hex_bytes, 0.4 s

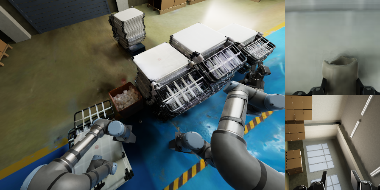R 686 476 468, 32 -32 89, -5 -94 -33, 43. L -471 1186 -190, 3 100 -4, -86 0 -51, 45. Camera 1587, -7 86 51, 100 8 0

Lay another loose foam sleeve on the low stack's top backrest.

8008008008008008008467FE7FC80A800800800DF0
